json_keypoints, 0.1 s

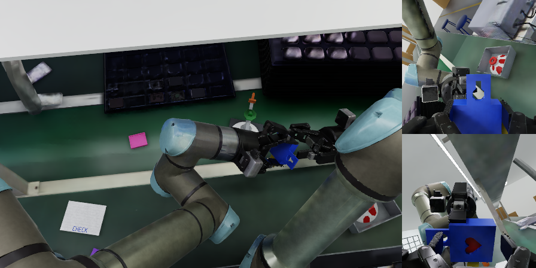R 383 -255 260, -13 95 30, 87 25 -43, 78. L 361 -238 272, 1 -86 -50, -50 43 -75, 63. Camera 72 2 1024, 43 -5 -90, -11 -99 0
{"right": {"points": [398.3, -368.6, 224.9, 340.8, -267.3, 281.7, 425.7, -242.8, 239.3]}, "left": {"points": [359.9, -134.1, 332.0, 339.8, -220.0, 240.7, 381.4, -255.8, 302.9]}}

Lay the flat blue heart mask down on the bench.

{"right": {"points": [398.0, -364.9, 225.9, 340.7, -263.6, 282.7, 425.5, -239.1, 240.2]}, "left": {"points": [359.7, -134.1, 331.9, 342.4, -222.2, 244.5, 378.8, -253.5, 298.8]}}
